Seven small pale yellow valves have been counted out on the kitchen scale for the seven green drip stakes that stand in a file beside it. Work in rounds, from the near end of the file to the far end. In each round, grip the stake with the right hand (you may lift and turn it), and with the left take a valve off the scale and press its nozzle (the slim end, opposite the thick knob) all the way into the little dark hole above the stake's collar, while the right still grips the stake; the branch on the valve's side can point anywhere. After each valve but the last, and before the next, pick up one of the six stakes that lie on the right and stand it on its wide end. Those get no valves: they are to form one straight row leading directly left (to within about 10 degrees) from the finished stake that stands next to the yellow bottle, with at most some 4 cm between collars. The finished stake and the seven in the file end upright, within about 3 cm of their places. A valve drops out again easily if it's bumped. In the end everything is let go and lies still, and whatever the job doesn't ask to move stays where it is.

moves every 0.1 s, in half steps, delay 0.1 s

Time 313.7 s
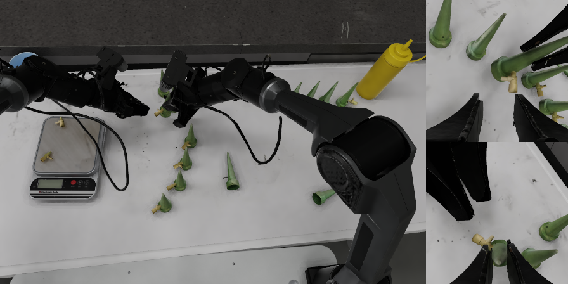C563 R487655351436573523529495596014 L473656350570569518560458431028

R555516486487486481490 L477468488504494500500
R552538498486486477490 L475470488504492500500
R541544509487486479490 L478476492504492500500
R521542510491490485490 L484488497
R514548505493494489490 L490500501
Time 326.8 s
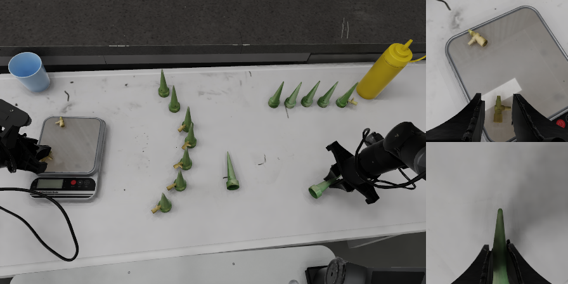C563 R581669312485598510558517420012 L421660325526583549588500452025

R490474555546472473490
R490470559546472473490
R487468563548472473490
R487464567548472475490
R485462571550472476490
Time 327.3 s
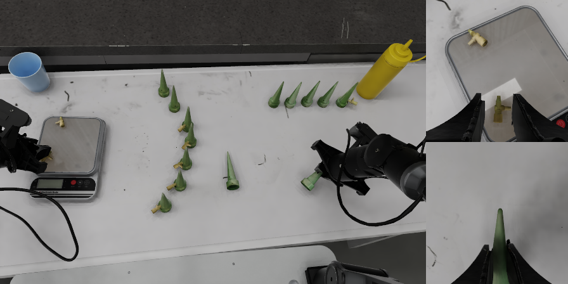C563 R576666318494595531574525438012 L421660325526583549588500452025

R485456575552472476490
R482452577554474476490
R480448581556474476490
R476444584558474476490
R474440588560474478490
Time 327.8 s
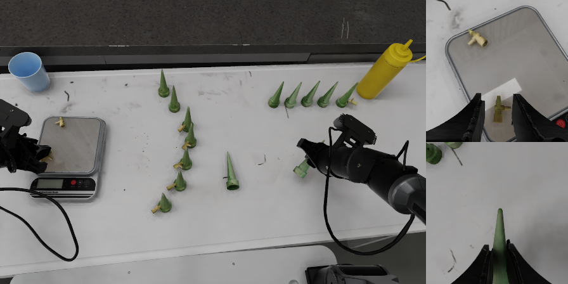C563 R570662326496586552587528460012 L421660325526583549588500452025

R469434592562474478490
R465432594562474478490
R463430596562474478490
R463428598564478481490
R461426597564478481490
